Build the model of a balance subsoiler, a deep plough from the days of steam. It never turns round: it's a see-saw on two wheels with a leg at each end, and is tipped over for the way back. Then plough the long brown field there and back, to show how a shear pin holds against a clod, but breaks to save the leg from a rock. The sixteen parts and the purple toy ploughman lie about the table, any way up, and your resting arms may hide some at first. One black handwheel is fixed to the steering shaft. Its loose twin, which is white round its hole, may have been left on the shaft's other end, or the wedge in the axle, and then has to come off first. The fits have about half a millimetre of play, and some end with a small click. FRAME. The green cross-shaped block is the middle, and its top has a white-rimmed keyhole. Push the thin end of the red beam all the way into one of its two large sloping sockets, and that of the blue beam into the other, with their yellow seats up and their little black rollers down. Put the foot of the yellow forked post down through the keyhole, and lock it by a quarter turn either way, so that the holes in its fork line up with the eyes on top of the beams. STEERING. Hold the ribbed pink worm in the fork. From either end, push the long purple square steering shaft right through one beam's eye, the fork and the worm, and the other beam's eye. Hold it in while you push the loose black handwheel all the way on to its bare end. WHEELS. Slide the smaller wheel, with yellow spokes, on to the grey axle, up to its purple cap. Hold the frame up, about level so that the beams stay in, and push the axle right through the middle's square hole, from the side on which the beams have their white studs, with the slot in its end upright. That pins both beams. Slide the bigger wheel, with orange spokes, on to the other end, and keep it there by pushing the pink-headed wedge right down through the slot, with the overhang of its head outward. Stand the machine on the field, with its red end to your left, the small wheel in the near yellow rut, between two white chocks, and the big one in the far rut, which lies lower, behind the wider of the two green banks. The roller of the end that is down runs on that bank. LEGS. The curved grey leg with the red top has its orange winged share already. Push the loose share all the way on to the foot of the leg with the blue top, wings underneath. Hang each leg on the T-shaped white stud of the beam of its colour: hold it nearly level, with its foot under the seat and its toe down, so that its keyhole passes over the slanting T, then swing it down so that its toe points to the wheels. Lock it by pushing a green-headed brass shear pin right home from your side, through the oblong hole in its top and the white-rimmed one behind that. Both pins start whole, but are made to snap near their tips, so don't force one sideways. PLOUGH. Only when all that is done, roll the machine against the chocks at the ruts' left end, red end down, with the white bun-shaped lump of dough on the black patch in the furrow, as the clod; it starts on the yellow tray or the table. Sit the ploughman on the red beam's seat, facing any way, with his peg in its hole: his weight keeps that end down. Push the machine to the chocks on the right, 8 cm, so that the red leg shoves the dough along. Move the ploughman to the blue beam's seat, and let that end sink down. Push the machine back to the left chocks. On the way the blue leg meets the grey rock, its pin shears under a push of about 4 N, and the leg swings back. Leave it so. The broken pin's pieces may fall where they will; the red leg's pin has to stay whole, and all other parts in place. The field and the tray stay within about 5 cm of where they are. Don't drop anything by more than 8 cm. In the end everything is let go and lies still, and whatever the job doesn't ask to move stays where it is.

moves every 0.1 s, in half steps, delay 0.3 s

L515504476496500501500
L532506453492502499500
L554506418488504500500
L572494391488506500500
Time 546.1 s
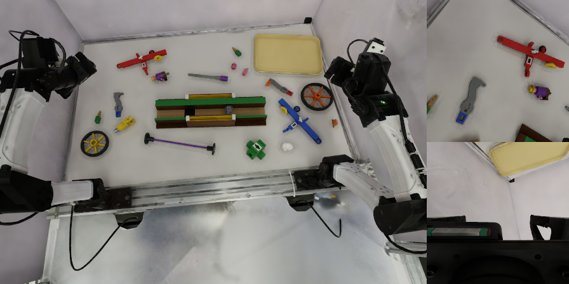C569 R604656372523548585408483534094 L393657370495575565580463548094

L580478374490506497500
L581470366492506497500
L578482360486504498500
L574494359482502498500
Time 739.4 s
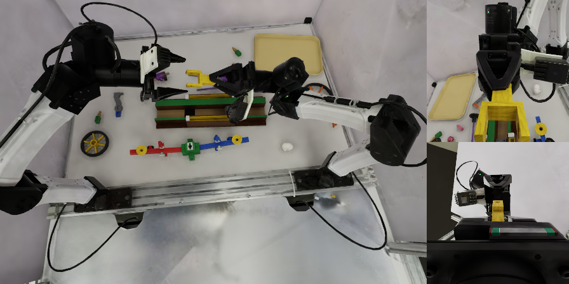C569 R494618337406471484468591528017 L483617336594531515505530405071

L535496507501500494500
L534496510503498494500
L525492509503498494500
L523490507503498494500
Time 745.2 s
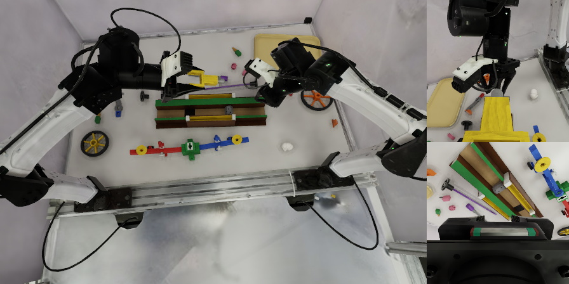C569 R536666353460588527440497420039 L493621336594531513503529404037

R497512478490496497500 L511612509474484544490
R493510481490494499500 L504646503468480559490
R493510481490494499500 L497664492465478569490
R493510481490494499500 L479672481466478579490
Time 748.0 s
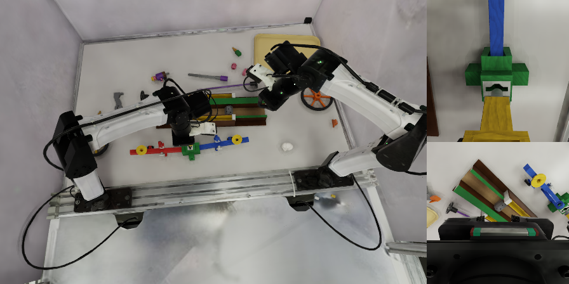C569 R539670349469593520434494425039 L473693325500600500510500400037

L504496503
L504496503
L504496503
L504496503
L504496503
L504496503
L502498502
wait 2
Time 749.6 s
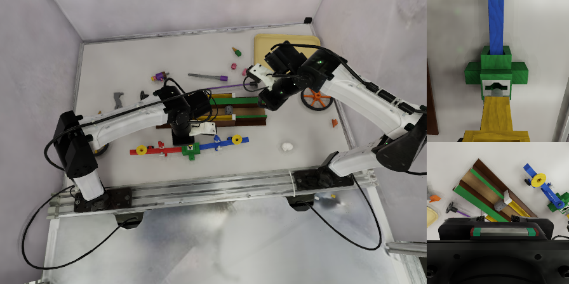C569 R539670350469593520434494425039 L473692325499600499510499401037

L502516502
L500516502
L498516500
L500512500
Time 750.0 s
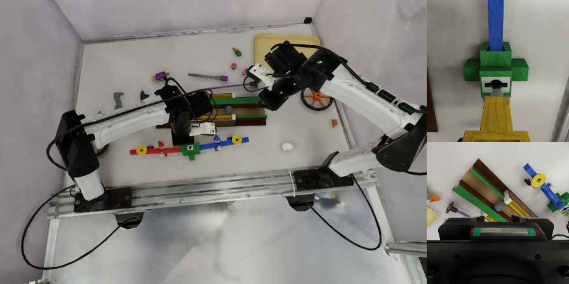C569 R539670350469593520434494425039 L472693325497600499510499401037

L498510500
L498510500
L498510498
L498510498
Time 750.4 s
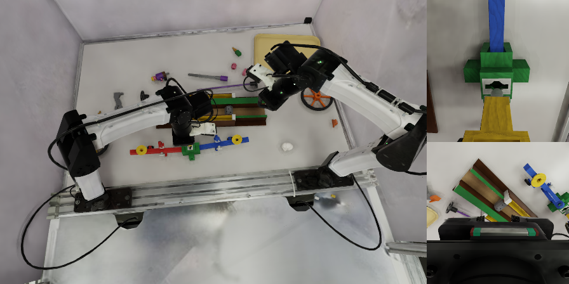C569 R539670350469593520434494425039 L473693325497600499510499401037

L498508498
L498506498
hold
hold
hold
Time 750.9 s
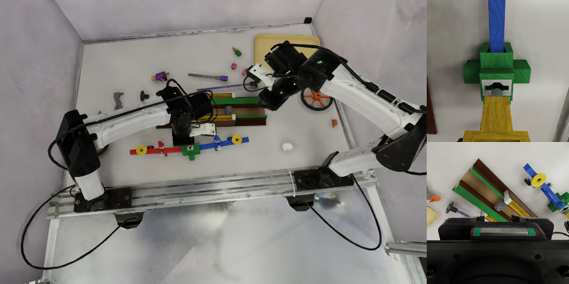C569 R539670350469593520434494425039 L472694325496600499510499401037

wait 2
L502496500501502496490
L504494499503504492490
L502500500503502494490
L502500500501502496490
L500496500502500500490
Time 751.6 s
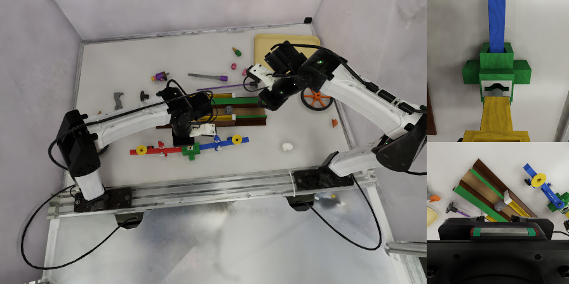C569 R539670350469593520434494425039 L472695325496600499510499401037

L500492500
L500492500
L500496500500502498490
L500500498
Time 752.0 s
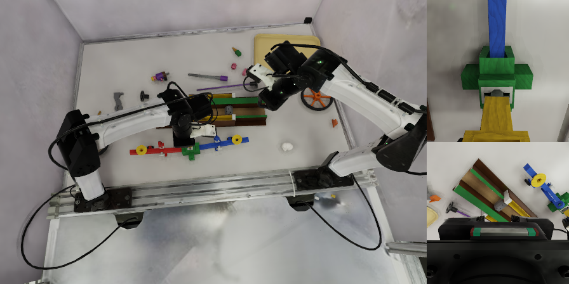C569 R539670350469593520434494425039 L473697325497600499511499401037

L500502498
L500504498
hold
L500498500502502500490
hold
L500496500
L500500500
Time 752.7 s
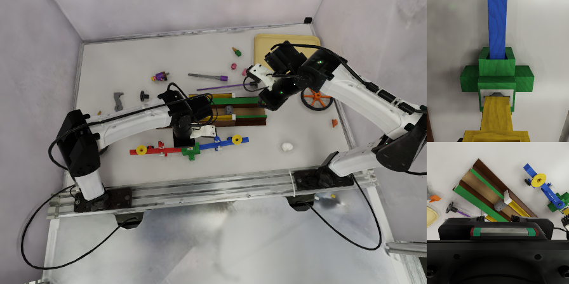C569 R539670350469593520434494425039 L473698325497600499511499401037

L500504500500502498490
L500510500
L500512500
L502510500
L500508500
L497508496498502502490
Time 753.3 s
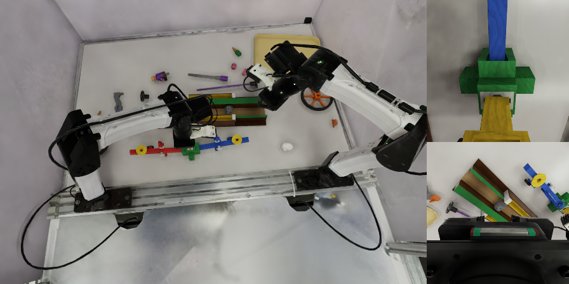C569 R539670350469593520434494425039 L473699325497600499511500401037

L493510495497502504490
L489512493495502507490
L493512495497502504490
L496512499499500504490
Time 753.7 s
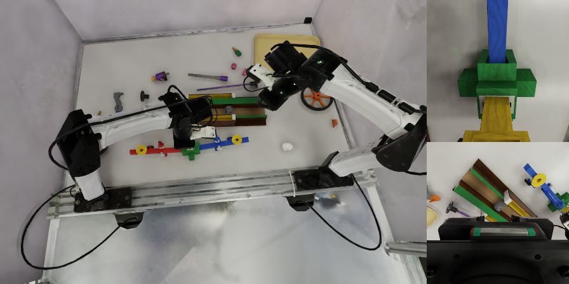C569 R539670350469593520434494425039 L473700325498600499511500401037

L496512499
L496512497
L498506498500502502490
L500502500
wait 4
L490508487495490505490
L480514474489480508490
L487512478491458505490
L495512480493440505490
L496512482493418505490
L498512482493404507490
L504514485492392503490
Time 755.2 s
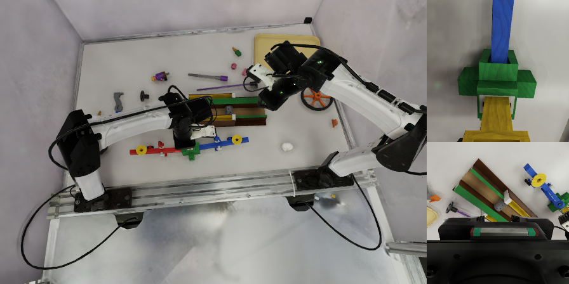C569 R539670350469593520434494425039 L473700325498600499519500402037

L511514488494384501490
L511514488494380501490
L511514488494378501490
L511514488492378503490
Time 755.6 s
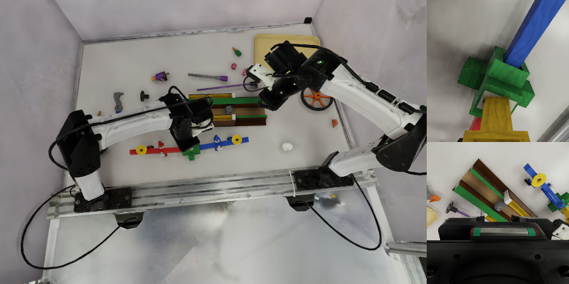C569 R539670350469593520434494425039 L473700324498600499556500417037

L509514491492380503490
L509514493492388503490
L507514495492396503490
L506506499496418501490
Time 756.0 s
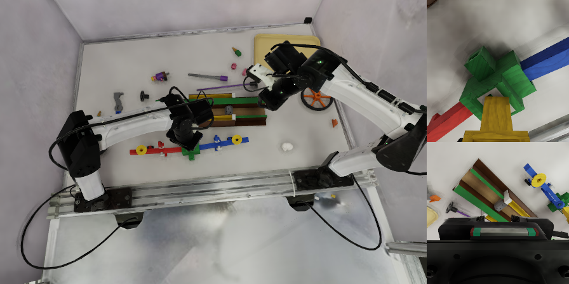C569 R539670350469593520434494425039 L474700323499600498590500457037

L504498503500436500490
L503498504500458500490
L502500502500474500490
L502500502500484500490
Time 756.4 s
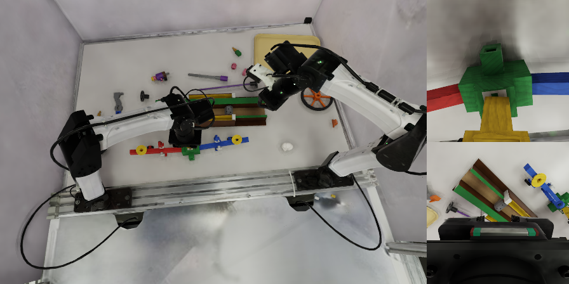C569 R539670350469593520434494425039 L475700323500600498600500499037

L502500502500490500490
L502498502500492500490
L502498502500494500490
L502500502
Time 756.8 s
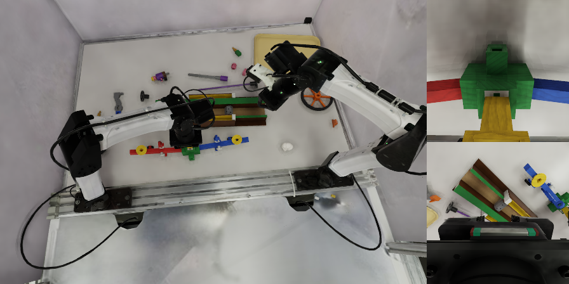C569 R539670350469593520434494425039 L475700323500600498599500511037

L503500504
L503498504
L503498504
hold
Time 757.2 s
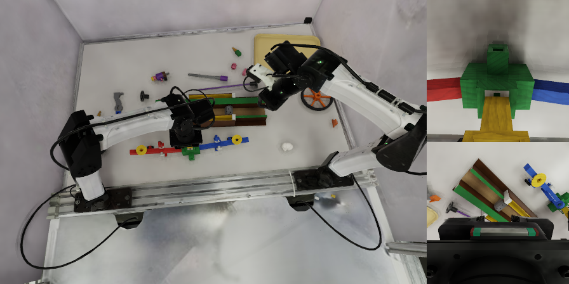C569 R539670350469593520434494425039 L475700323500600498599500513037

hold
hold
hold
R487498526500496502500 L494504499499500504523
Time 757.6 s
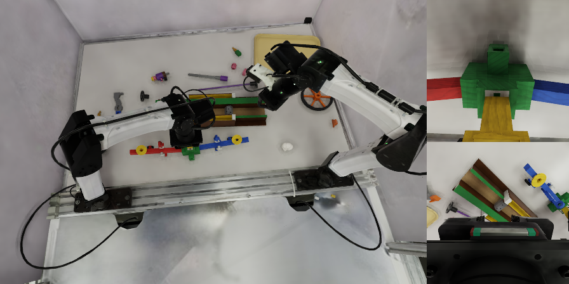C569 R539670350469593520434494425039 L476700323500600497599500514037

R473496552501490506500 L485510496497500510523
R456502591503482506505 L494504497499500504522
R445512616503476506505 L502494502502500498500
R441524633503468506508 L504484501503500494500
R442534641505464507505 L504482501503500494500
R453544644507460509507 L504484501503500494500
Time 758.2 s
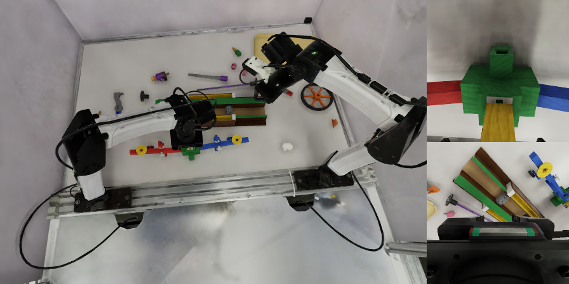C569 R534669360467592519437494423043 L475703323497600496599503514059

R463552644507460509500 L504484501
R474562639510460511505 L502484502
R482568638510460513500 L502482500
R495580628512460513500 L502484500
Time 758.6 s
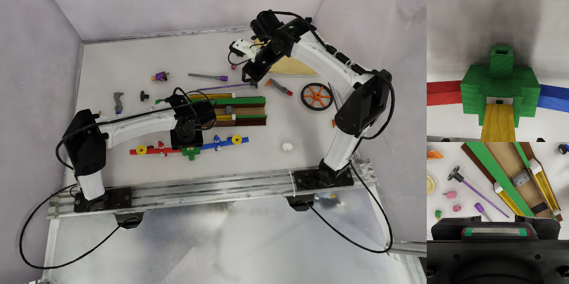C569 R527676384463592516447494415051 L475703323497600496599503514059

R503584627512462513500 L502484500
R509592616514464512500 L502484500
R514594605514464512500 L500490500
R506590572509470509500
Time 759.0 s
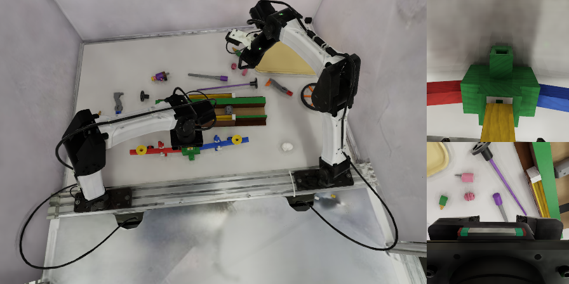C569 R526689407458589514460496408053 L475702323498600497599502514059

R494580545505474507500
R480560519503480506500 L500506498
R470542504501484506500 L499506496
R471520498501488506500 L497506496
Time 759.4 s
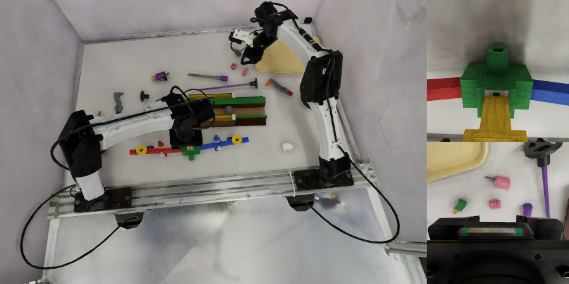C569 R530703421455588514469499405053 L476700323500600498599500514059

R475508495501492506500 L498504498
R477502493501492506500 L498504498
R479504491499492506500 L498504498
R482504488497492504500 L498504498
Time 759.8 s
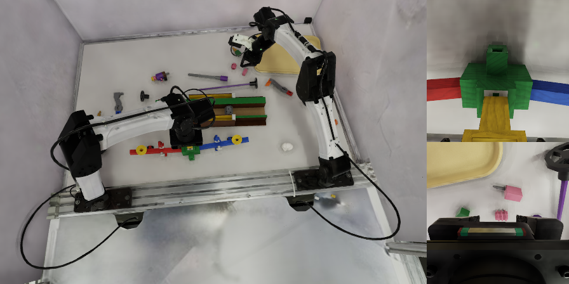C569 R529710424454588513473500404053 L476700323500600498599500514059

R482504486497494504500 L498504498
R484504488497494504500
R488508487496496503500
R495508491
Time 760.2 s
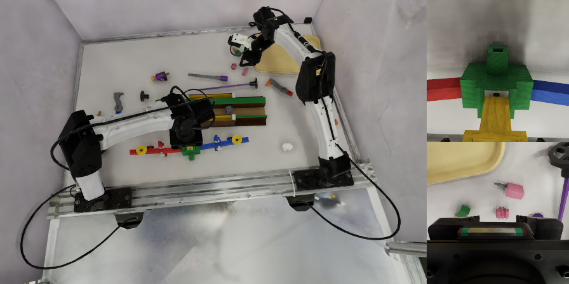C569 R528709425453587514474501403053 L476700323500600498599500514059

R501508494
R506510497
R506510497
R504506499
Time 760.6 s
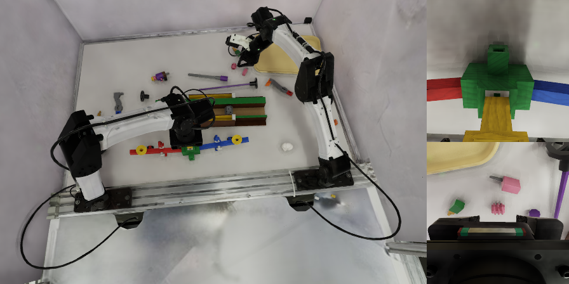C569 R526709424451586512476500403053 L475700323500600498599500514059

R504502501
R503498504
R503498504
R503498504
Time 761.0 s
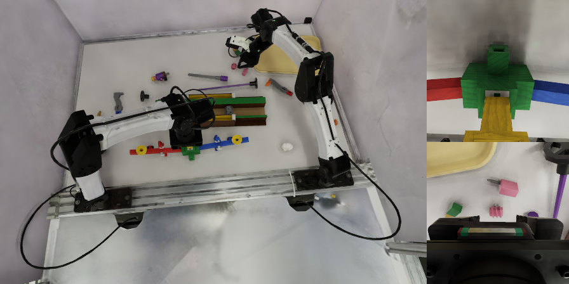C569 R526710423451587511477499403053 L475700323500600498599500514059

R503498504
R503498504
R503498504
R503498504
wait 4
R492510501500502498500
R482520498499504496500
R478528499
R474532499
R470528500
R472526504
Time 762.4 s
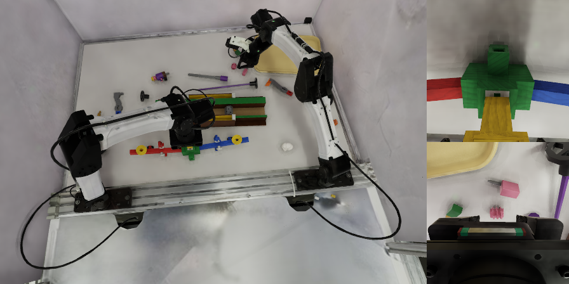C569 R526712423452587511476499403053 L475700323500600498599500514059

R473522506
R476518505
R478512505
R480510503
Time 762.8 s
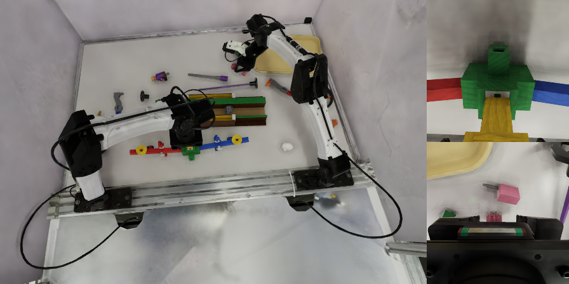C569 R523717423453588510476498403053 L475701323500600498599500514059

R478508503
R482506502
R488502504502500502500
R495498507503498504500
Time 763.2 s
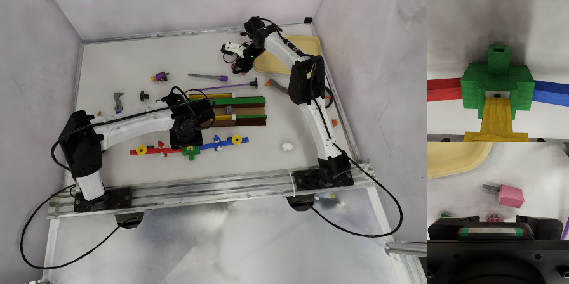C569 R521720424453587510476498403053 L475701323500600498599500514059

R497496506
R497496504
R496496503
R496496503
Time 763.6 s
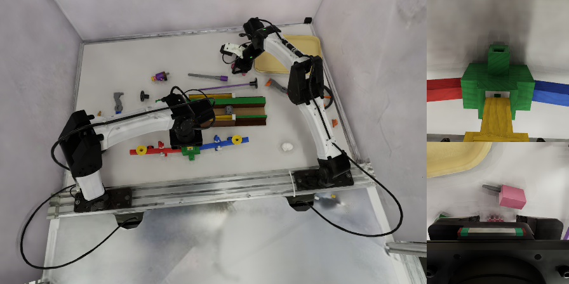C569 R521721424452587510476499403053 L475701323500600498599500514059

R498496502
R498496502
R498496502
R498496500
hold
R498498500500500500495
R500498500500500500495
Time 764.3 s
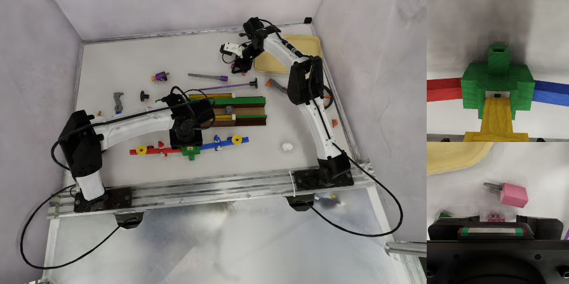C569 R520721424452587511477499403053 L475701323500600498599500514059

R500498500500500500490
R502500500500502500490
R500500500500500500490
R500500500500500500490
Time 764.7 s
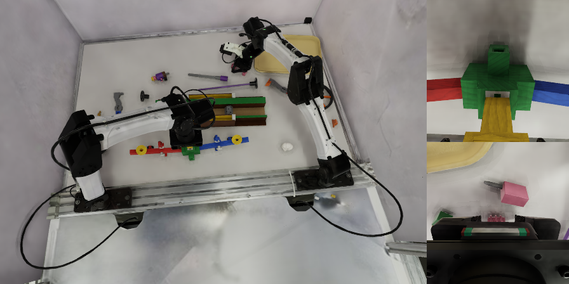C569 R520721424451587511477499403048 L475701323500600498599500514059

R502500498500500498490
R502500498500500498490
R502500498500500500490
R502500500500502500490
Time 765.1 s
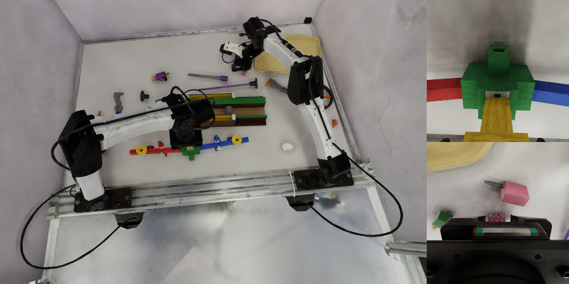C569 R520720425451586511477499403034 L475701323500600498599500514059

R502500500500502498490
R502500498500500498495
R502500498500502498495
R504500499500502498495
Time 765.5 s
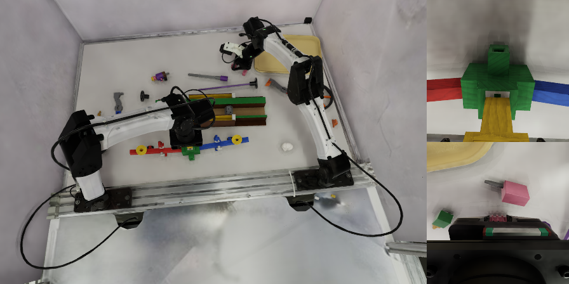C569 R520720425451586511477499403024 L475701323500600498599500514059

R504500497500502498505
hold
R504502499
hold
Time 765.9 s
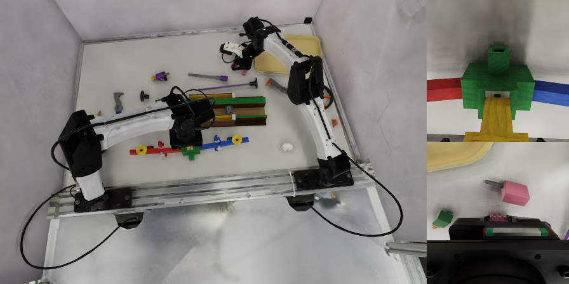C569 R520720425451586511477500403024 L475701323500600498599500514059

hold
hold
hold
hold
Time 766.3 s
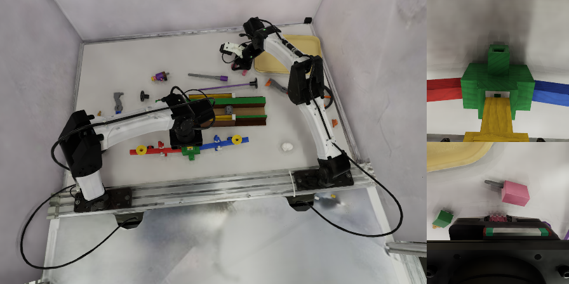C569 R520720425451586512477500403024 L475701323500600498599500514059

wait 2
R497482492498498500500 L496504501
R490462485498494500500 L490508501500502500500
R475430491509490509500 L496504501
R457398498522484517500 L506494501
R422358502549472534500 L513486504
R391318500573460549500 L513486506
R365290486589448559500 L513466510501500494500
R348272478596440566500 L512444513501500492500
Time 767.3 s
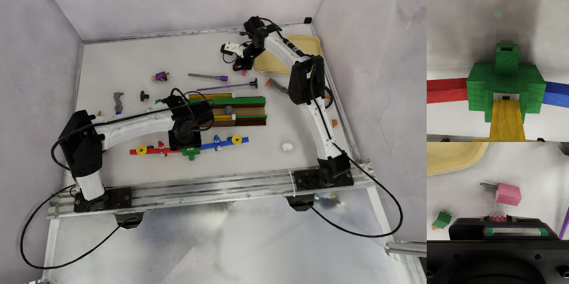C569 R521718423452587510477499403024 L474702322498600497599502513059

R350274464595436564500 L510424511501502490500
R362284448593434560500 L501414506499504492500
R379296427590434555500 L490410503499506490500
R391298412590434553500 L484402502500508488500
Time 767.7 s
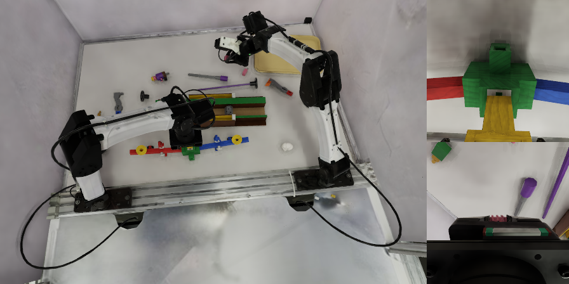C569 R506693418432569525494529404024 L476698323501600497599500513059

R403294394590436553500 L478398499502512484500
R415292380592436554500 L475392497504514481500
R430296366592438554500 L477388497505516477500
R442300356592440554500 L480390499506520473500
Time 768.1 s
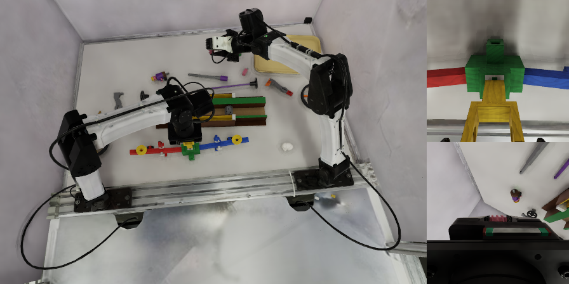C569 R493675410416549525507555417024 L475691323502600496599498511059

R459310346592442554500 L491392505510526466500
R472318338594444554500 L502392512513530460500
R491328330594446554500 L510392517516536455500
R504338322596448556500 L515394518520540453500
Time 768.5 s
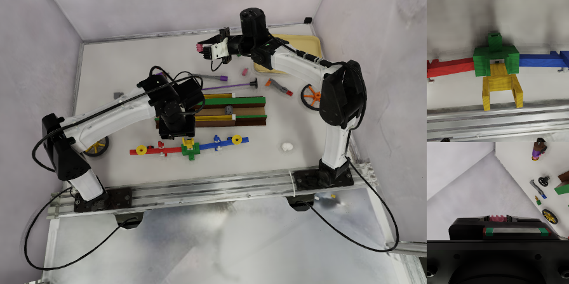C569 R484653393404524515512581442025 L473680324510599496599490505059

R522356315596450556500 L517396520524542452500
R535374310597452558500 L519396522526544452500
R544402329590458557500 L525404523528542454500
R549424350584466555500 L527412523529542458500
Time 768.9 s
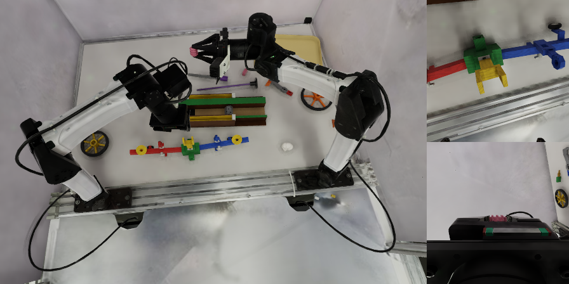C569 R482633371400502497503597476025 L472669326524597497597476491059

R545448383569474547500 L527410523533542457496
R541464402558480541500 L526402525537542457500
R529470430542486531500 L521410521533532461500
R517470449531488524500 L518422514526522468500
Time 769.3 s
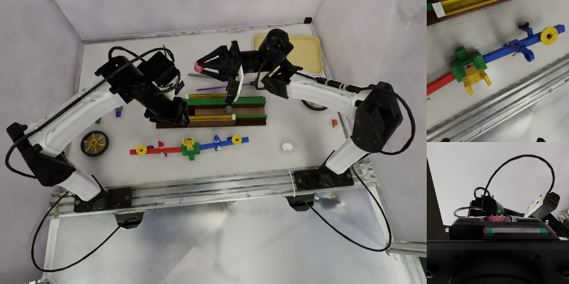C569 R488622346404485475481597512024 L474662328538592498588463471058

R510470466524492517500 L515438506521514475500
R506478473518494512500 L515446506515508480500
R505482475515494510500 L513448506513506480500
R503482477513494510500 L511450507514504482500
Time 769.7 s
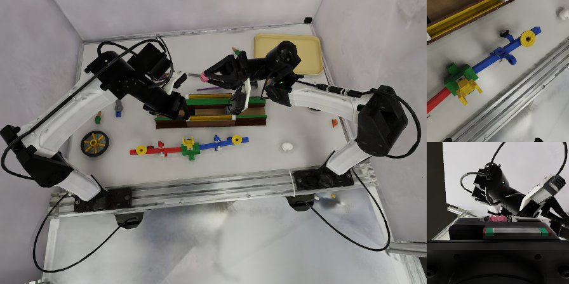C569 R491620340407480470473594522024 L475657330546589500581458459056

R503484479511494509500 L509454505512504482500
R502488486509496505500 L504466503511502488500
R501492494 L504482503505500493500
R500496500 L503498504
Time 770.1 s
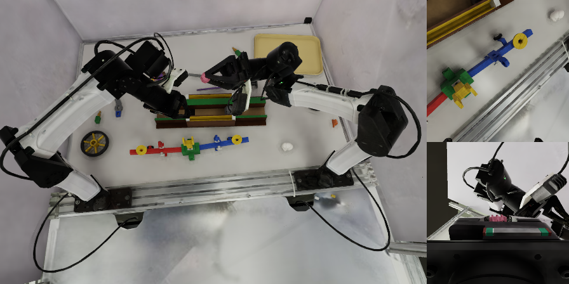C569 R492618338408478466469591526024 L476653331551586502577455455056

R500496502 L503508504
R498496502 L500510502
R498496502 L500510502
R498496502 L500510502
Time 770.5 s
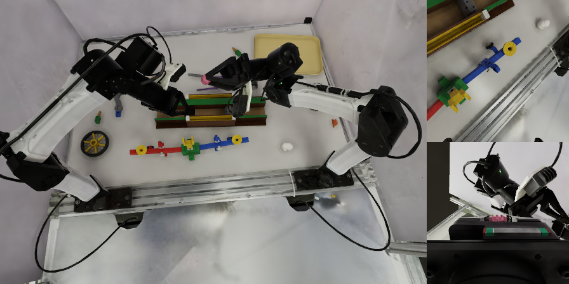C569 R492618337409478465467590528024 L477649331555583505575453453056

R498496502 L500510500
R498496502 L500510500
L500510500
L500510500
L500510500
L500510500
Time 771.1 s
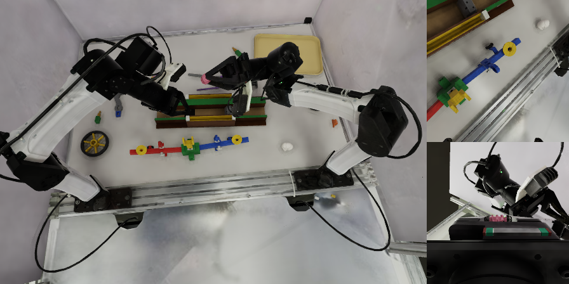C569 R492617337409478465467590528024 L477649331555583505575453453056

L500508500
L500508500
L498506500
L498504500
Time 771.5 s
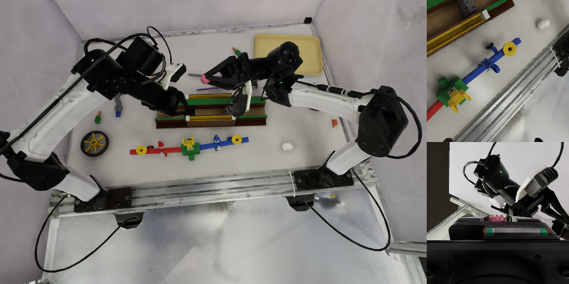C569 R492617337409478465468590528024 L477650331555584504575453453056

hold
L501484506509510493500
L504466514518520485500
L504448518527528478500
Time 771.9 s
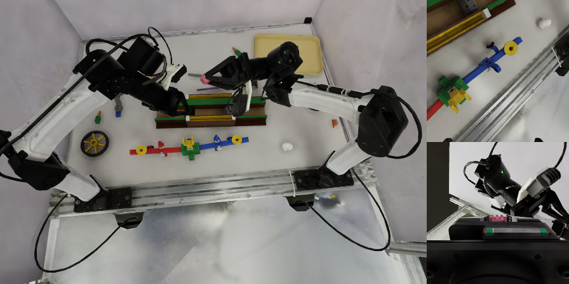C569 R492617337409478465468590528024 L477650331554584504575454453056

L507432519534534471500
L508418515540538468500
L510406511546540466500
L507406505548540465500
L504408501550540465500
